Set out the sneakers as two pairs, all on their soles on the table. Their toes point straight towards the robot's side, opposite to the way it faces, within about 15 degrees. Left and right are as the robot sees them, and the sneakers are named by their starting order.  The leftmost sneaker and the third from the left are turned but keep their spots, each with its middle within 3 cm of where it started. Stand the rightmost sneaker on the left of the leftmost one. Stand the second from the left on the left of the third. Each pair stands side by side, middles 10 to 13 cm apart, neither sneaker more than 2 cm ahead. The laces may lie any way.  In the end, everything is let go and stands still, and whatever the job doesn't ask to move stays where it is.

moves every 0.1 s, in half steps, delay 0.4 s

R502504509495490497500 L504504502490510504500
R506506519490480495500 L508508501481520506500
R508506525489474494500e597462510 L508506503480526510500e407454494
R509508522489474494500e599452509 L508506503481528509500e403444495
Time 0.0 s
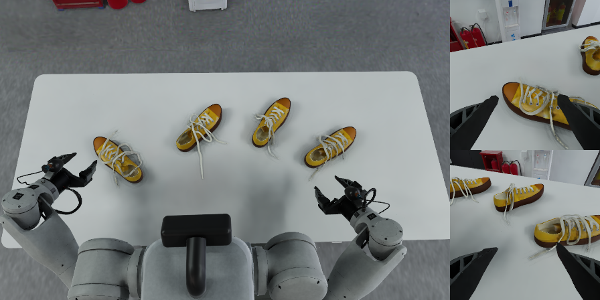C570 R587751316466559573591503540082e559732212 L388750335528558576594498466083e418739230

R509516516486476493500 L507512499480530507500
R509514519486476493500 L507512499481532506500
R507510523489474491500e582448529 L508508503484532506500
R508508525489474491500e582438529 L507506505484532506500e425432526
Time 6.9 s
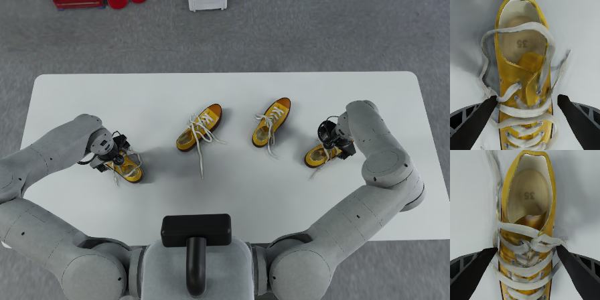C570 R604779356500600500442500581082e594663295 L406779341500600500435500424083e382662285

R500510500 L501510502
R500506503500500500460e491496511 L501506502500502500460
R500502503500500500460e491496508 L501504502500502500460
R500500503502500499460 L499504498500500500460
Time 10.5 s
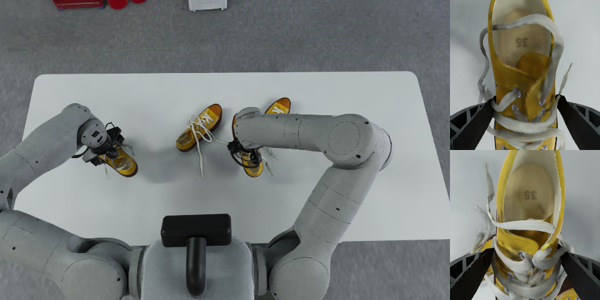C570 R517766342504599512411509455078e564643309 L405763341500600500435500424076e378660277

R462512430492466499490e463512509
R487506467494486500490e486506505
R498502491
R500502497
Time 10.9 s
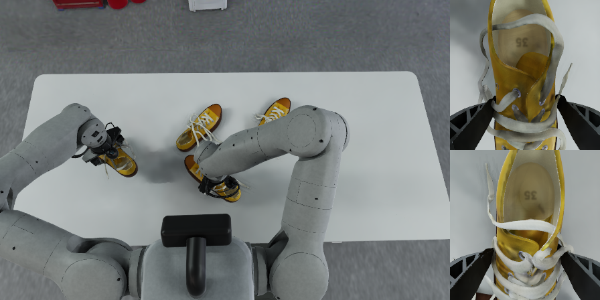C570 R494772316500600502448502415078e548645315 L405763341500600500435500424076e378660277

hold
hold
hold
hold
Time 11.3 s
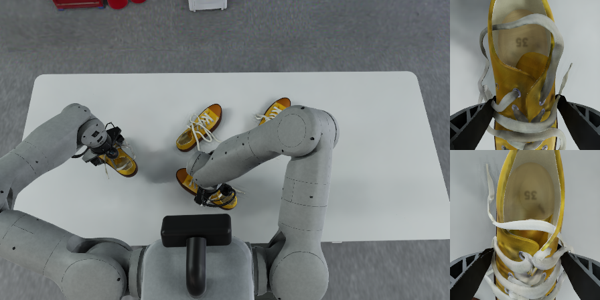C570 R493772312500600500453500412078e545646316 L405763341500600500435500424076e378660277

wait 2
L500500500500478500490
L500500500500456500490
L500502500500428500490
L500504500499406498490
L500502497499398498490e491530489
L499502498500396500490e488536486
L503506495499396498490
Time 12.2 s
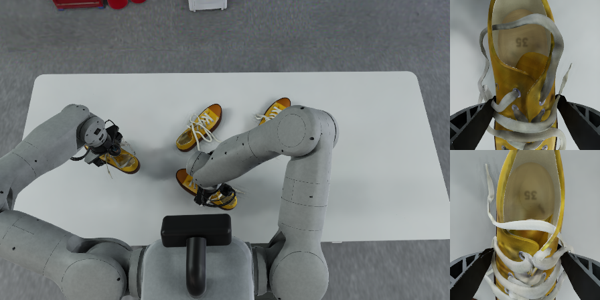C570 R493772312500600500453500412078e545647316 L405763342500600501463500407076e377662276

L500508494499400498490
L500504497500400500490
L499506496499398498490
L487498498497380505490e529420530
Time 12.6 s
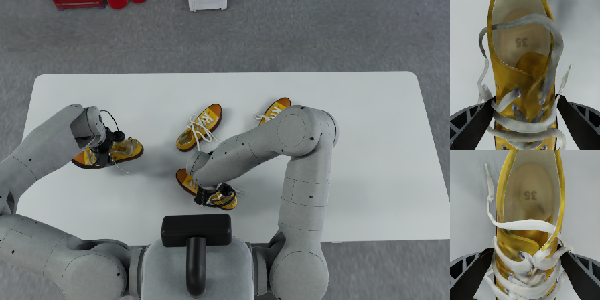C570 R493772312500600500453500412078e545647316 L405763342500600500529501404076e376665275

L475490498497354508490e529424527
R500510500 L467494487491354511490e528432523
R500518500 L460496476485356510490e528436523
R502518499 L455508473482380513490e528450526
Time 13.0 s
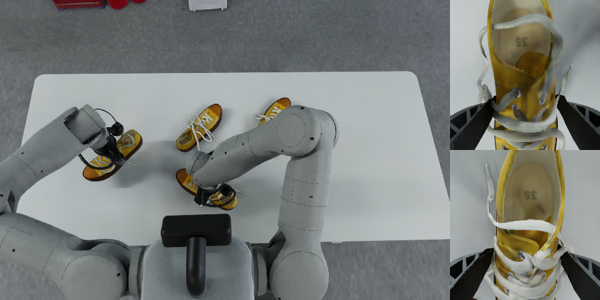C570 R493772312500600500453500412078e545647316 L410764343505600502576498435076e377663276

R500516500 L452520473482408513490e526464530
R500514500 L456528477484440512490e525480531
R500510500e486498499 L471524488489474509490
R500510500e483496499 L486524502495496504490
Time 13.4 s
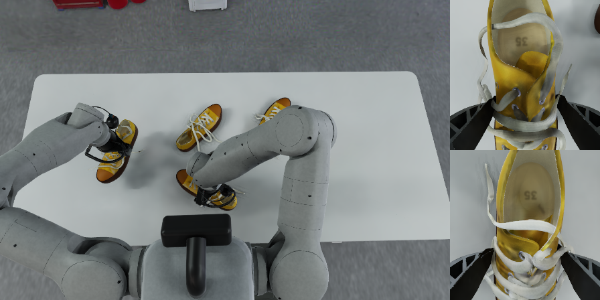C570 R493775312500600500453500412078e544648317 L410764346506600506597495477076e380657280

R501510504 L494528505
R501512504 L492532507
R500510500 L495524504
R499510498 L495524504
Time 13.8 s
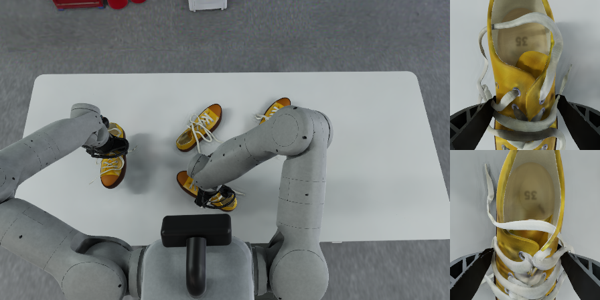C570 R493777311500600499453500411078e542650317 L405768344501600500600499503076e383654284

R500512500 L497526505e516502521
R500514500e480498499 L495530504e516504524
R500510500e479494497 L492524499
R501508504 L493524498
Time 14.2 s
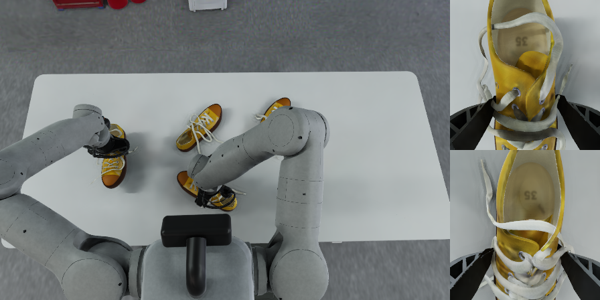C570 R493779311500600500453500412078e541650317 L405773345501600500600499503076e385656287

R501510504 L494526500
R498512501 L497528500
R500512500 L499528498
R501506502501502502514e487496498 L497518497500500503514
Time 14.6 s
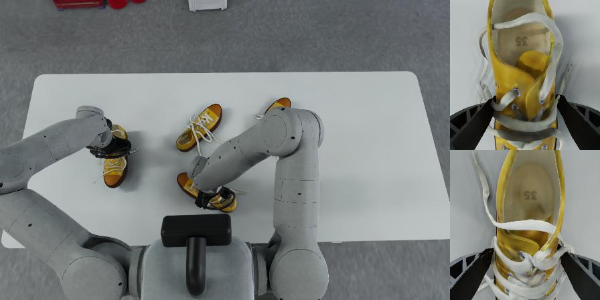C570 R493781311500600500453500412078e538651318 L404778346501600500600499503076e387658290

R501502502501502502505e487492498 L497508497500500503507
L499502498500500500506
hold
L497502497
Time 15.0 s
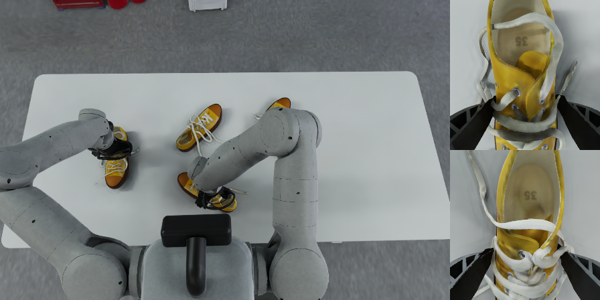C570 R493783311500600500453500412078e537652318 L404782346500600500600500504076e388660292

L497502497
R500454500 L497456497
R500406500 L499412498
R495380507 L501384510
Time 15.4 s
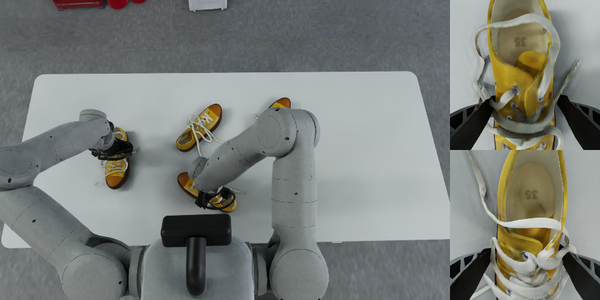C570 R493783312500600500453500412082e537649317 L404782346500600500600500504082e387659291

R494380505 L499382508
R495428504 L498428507
R495474504 L499474508
hold
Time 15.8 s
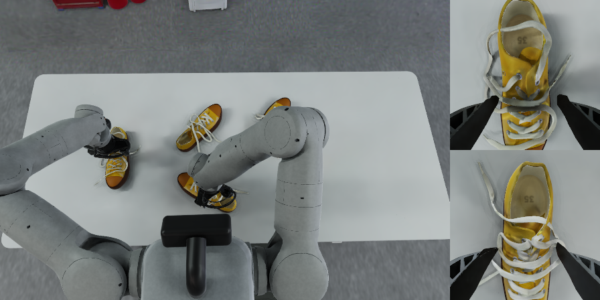C570 R493772311500600499452500412082e539643314 L404772345500600499600500503082e386655288

hold
hold
hold
R499500511500504500500e501502502
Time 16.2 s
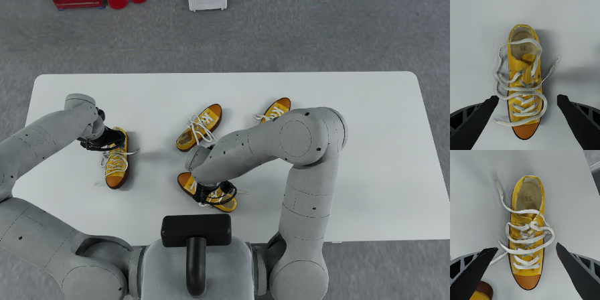C570 R493760311500600500453500412082e543633309 L404760347500600501600500503082e384649283

R501502537501518502500e507508505
R507504574504540502500e515514508
R519508609505558503500e522522513
R534510635505570503500e529528515
R560512653507582502500e533534516
R585514660507590502500e534538515
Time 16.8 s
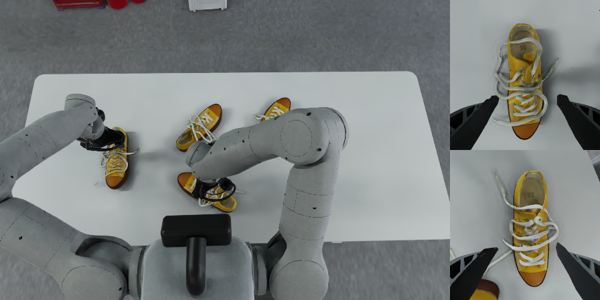C570 R493760318499600501441500419082e545634309 L404760346500600500600500503082e384649283

R611516656506592500500e536540514
R633516644504592499500e537542512
R644514624504588499500e538542509
R647510603504582499500e535538506
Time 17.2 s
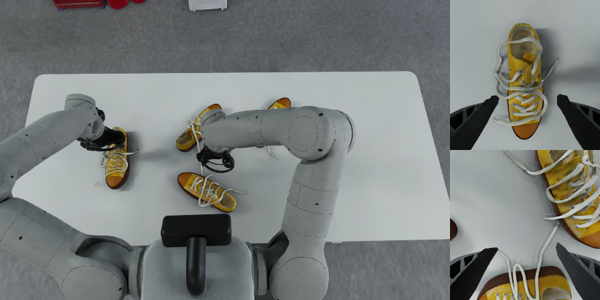C570 R503762347499600505407501464082e551640312 L404760346500600500600500503082e384649283

R638508581503572500500e528534505
R621506561502558499500e522530504
R595504541502542499500e518524503
R558504523502526499500e511514501
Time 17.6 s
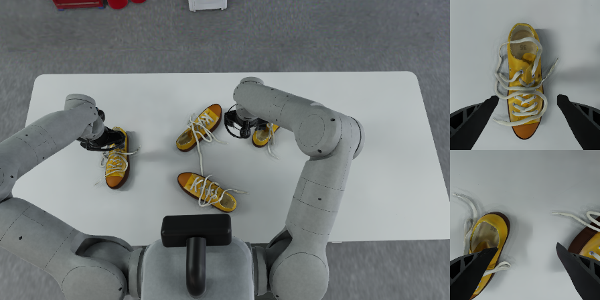C570 R530764372502600507403500526082e558647314 L404760346500600500600500503082e384649283

R526504509502510499500e504506502
R508502501
R503502497
hold
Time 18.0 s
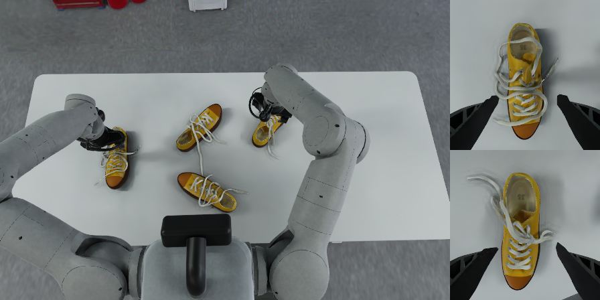C570 R547764381504600507416500554082e562652314 L404760346500600500600500503082e384649283

hold
hold
hold
hold
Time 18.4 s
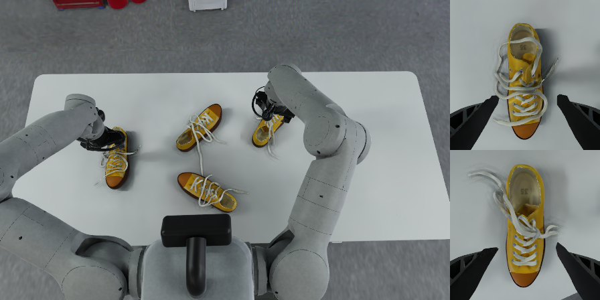C570 R549764381505600508417500556082e562652314 L404760346500600500600500503082e385649283

hold
L507496505501504502500e504496505
L523490520505514503500e515488514
L550480541512528508500e529478527
L580472557518542508500e544468538
L614466562521556508500e559462546
L640464556522568510500e573456550
L669468540519580510500e590454551
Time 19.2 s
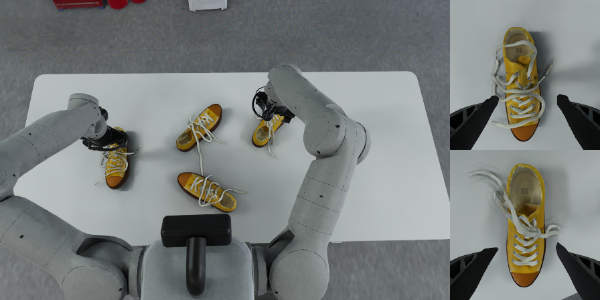C570 R549765381505600508417500556082e562652314 L407759348499600503600501497082e387648285

L688478513516588510500e602456549
L698490480511594509500e612458542
L695504440504600510500e618462534
L679518406499602511500e622468526
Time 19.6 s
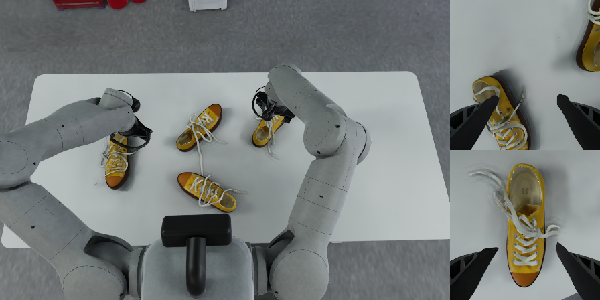C570 R549765381505600508417500556082e562652314 L435753361498598520587512452082e402640295

L651530378493600514500e621476516
L615538358488594516500e617482509
L580542355485586519500e609490503
L547540365483576520500e597496498
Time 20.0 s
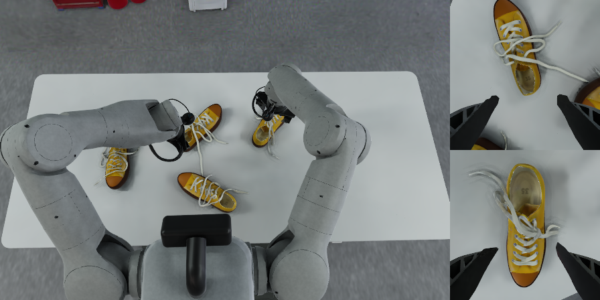C570 R549765381505600508417500556082e562652314 L469753354507597523543518412082e420633302

L523532387483562517500e578498495
L507524417488546513500e557500492
L500514452494526508500e534500494
L501504480498510504500e516500497
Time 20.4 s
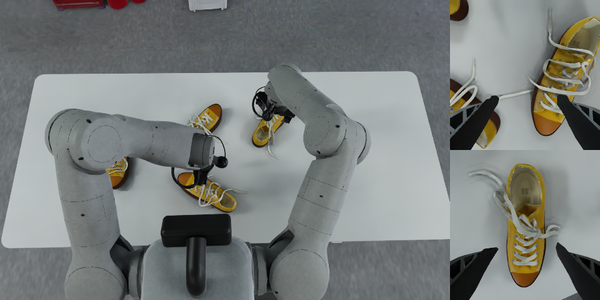C570 R549765381505600508417500556082e562652314 L491761323506600506474508404082e443630304

hold
hold
hold
hold
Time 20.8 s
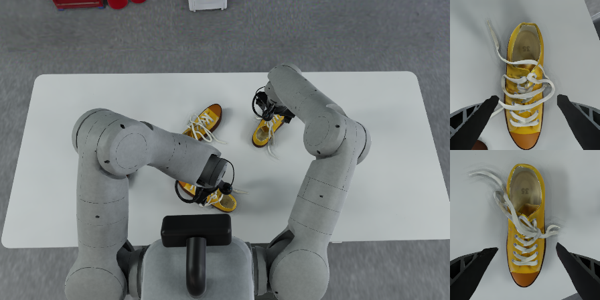C570 R549765381505600508417500556082e562652314 L492765311500600500454500411082e452630303

R500512500 L500512503
R500524500 L500524503
R500532497 L497530503
R500522497 L498520501
R499522498 L498522501
R497526500 L501526502e495528518
